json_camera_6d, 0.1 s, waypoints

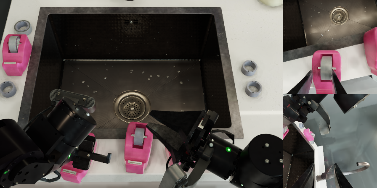R 28 47 579, -86 -47 22, 15 -63 -77, 35. L -132 97 660, 7 4 100, 97 23 -8, 32. Camera 686, 1 -51 -86
{"right": {"position": [0.028, 0.047, 0.579], "rotation": [-0.492, 0.624, -0.607, 0.147, -0.627, -0.765], "gripper": 0.035}, "left": {"position": [-0.132, 0.097, 0.660], "rotation": [0.234, -0.972, 0.020, 0.969, 0.232, -0.081], "gripper": 0.032}}

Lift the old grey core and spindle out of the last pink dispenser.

{"right": {"position": [0.026, 0.046, 0.587], "rotation": [-0.612, 0.386, -0.691, 0.286, -0.706, -0.648], "gripper": 0.034}, "left": {"position": [-0.140, 0.065, 0.641], "rotation": [0.389, -0.908, -0.156, 0.919, 0.394, -0.005], "gripper": 0.032}}
